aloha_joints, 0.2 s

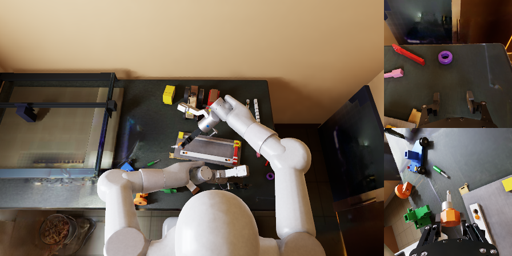R joints 83 5 -110 -43 90 52 54, 451 94 117, -32 64 -70, 67 -37 -64, 30. L joints -56 17 102 -86 -52 8 -7, 311 -201 36, 7 -86 -51, -100 -7 -1, 46. Camera 36 52 1191, 42 0 -91, 0 -100 0
[-0.970, 0.291, 1.781, -1.502, -0.910, 0.134, -0.118, 0.66, 1.446, 0.096, -1.927, -0.755, 1.564, 0.899, 0.946, 0.42]

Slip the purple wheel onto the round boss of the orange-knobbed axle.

[-0.930, 0.200, 1.719, -1.407, -0.887, 0.173, -0.156, 0.68, 1.446, 0.096, -1.927, -0.755, 1.564, 0.899, 0.946, 0.00]
